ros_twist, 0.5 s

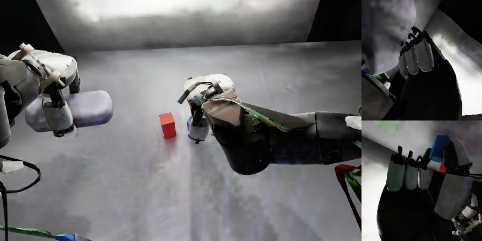R 457 19 38, 2 33 -94, -100 3 -1, 28, tips 18 95 80, 18 42 86, 22 76 16, 40 75 8, 57 72 -1. L 440 270 119, 3 -37 -93, 99 10 -1, 65, tips 31 -114 76, 33 -21 79, 18 -74 12, 32 -73 -2, 46 -74 -15. Camera 162 31 483, 57 4 -82, -1 -100 -5

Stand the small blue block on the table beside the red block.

right_twist: {linear: {x: 0.010, y: 0.002, z: -0.006}, angular: {x: 0.00, y: 0.00, z: 0.00}}
right_gripper: {position: 0.000}
right_thumb: {thumb_x: 0.000, thumb_y: 0.000, thumb_z: 0.000}
right_index: {index_x: 0.000, index_y: 0.000, index_z: 0.000}
right_middle: {middle_x: 0.000, middle_y: 0.000, middle_z: 0.000}
right_ring: {ring_x: 0.000, ring_y: 0.000, ring_z: 0.000}
right_little: {little_x: 0.000, little_y: 0.000, little_z: 0.000}
left_twist: {linear: {x: 0.000, y: 0.000, z: 0.000}, angular: {x: 0.00, y: 0.00, z: 0.00}}
left_gripper: {position: 0.022}
left_thumb: {thumb_x: 0.000, thumb_y: 0.000, thumb_z: 0.000}
left_index: {index_x: 0.000, index_y: 0.000, index_z: 0.000}
left_middle: {middle_x: 0.000, middle_y: 0.000, middle_z: 0.000}
left_ring: {ring_x: 0.000, ring_y: 0.000, ring_z: 0.000}
left_little: {little_x: 0.000, little_y: 0.000, little_z: 0.000}
